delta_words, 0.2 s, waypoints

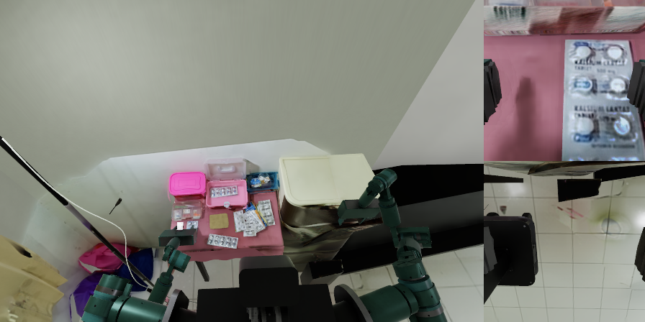R 471 1078 520, 0 100 2, 100 0 5, 80. L -306 1181 539, -2 73 68, 100 -1 4, 75. Camera 1221, -1 77 63, 100 2 0

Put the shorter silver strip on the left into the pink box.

R right 0 tipaway 0 L right 8 up 2 away 6 tipnear 9 cw 1 close 1
